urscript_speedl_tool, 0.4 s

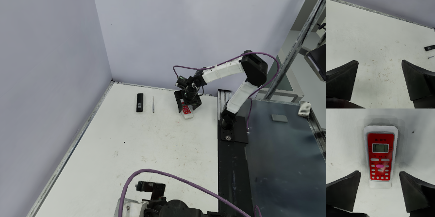R 143 793 742, -14 94 31, 96 5 28, 76. L -73 528 146, -85 36 38, 22 -41 88, 90. Camera 826, 1 73 68, 100 -1 0

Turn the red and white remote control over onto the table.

speedl(in_tool([-0.006, 0.003, 0.011, -0.04, -0.04, -0.01]), a=5) # right
rq_move(43) # right
speedl(in_tool([0.000, 0.000, 0.000, 0.00, 0.00, 0.00]), a=5) # left
rq_move(0) # left
